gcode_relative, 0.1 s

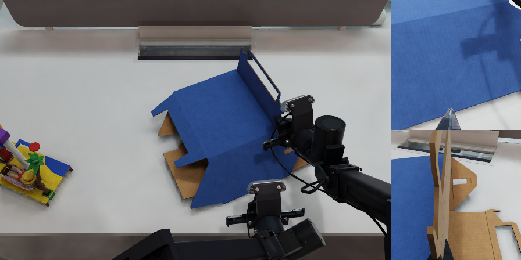R 503 -186 117, 83 40 -39, 41 -91 -7, 2. L 331 -129 58, 90 10 -42, 11 -99 1, 0. Camera -3 10 867, 53 1 -85, 1 -100 -1

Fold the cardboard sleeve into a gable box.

T1 G91 G1 X0.0 Y0.0 Z0.0 A0.0 B0.0 C0.0 S0.0
T2 G91 G1 X0.8 Y-6.6 Z-3.6 A0.0 B-0.3 C0.3 S0.0
